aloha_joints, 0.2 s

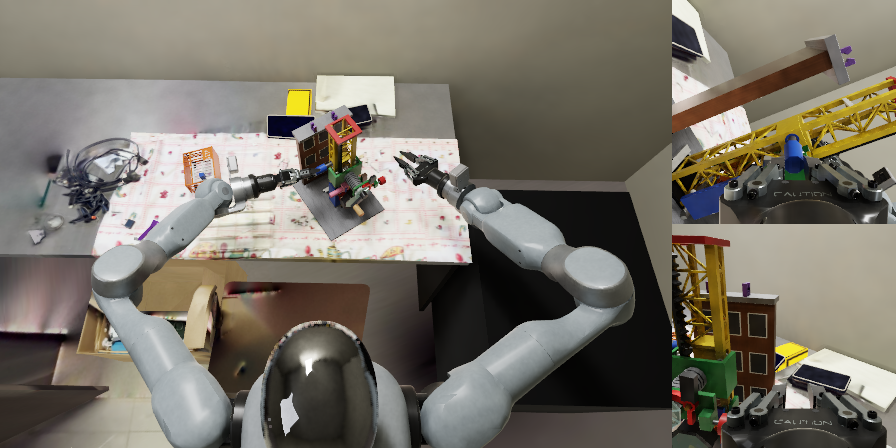R joints 47 35 -108 84 97 19 -16, 688 -214 208, 75 59 -30, 63 -78 2, 25. L joints -20 -51 77 -62 -135 29 43, 649 26 195, 31 -95 -10, -33 -20 92, 21. Camera -1 -19 1221, 43 -1 -90, -2 -100 0
[-0.347, -0.890, 1.344, -1.079, -2.356, 0.512, 0.752, 0.21, 0.818, 0.606, -1.883, 1.459, 1.698, 0.323, -0.281, 0.24]

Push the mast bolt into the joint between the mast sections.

[-0.365, -0.909, 1.377, -1.069, -2.375, 0.499, 0.756, 0.00, 0.818, 0.606, -1.883, 1.459, 1.698, 0.323, -0.281, 0.25]
